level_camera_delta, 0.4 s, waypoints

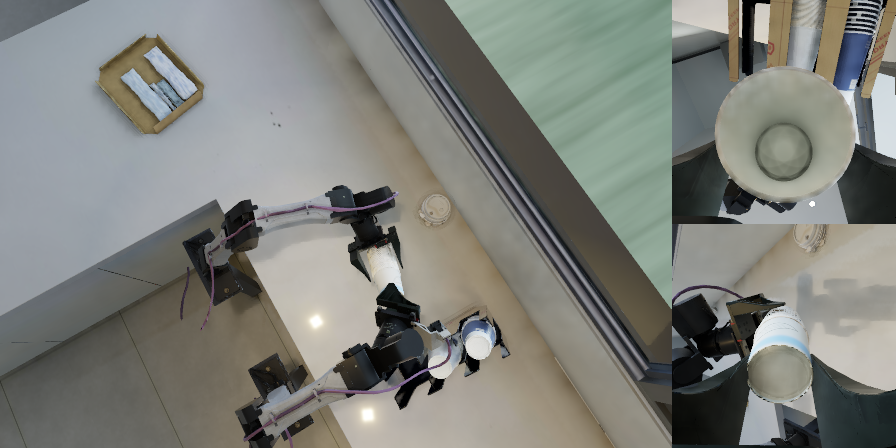R 142 1119 90, 42 52 74, 16 76 -63, 52. L 127 1189 160, 45 49 -75, 89 -25 37, 86. Camera 1438, 0 97 23, 100 0 0

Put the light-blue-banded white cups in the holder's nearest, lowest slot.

R499486473493502497459 L468457557502501494501
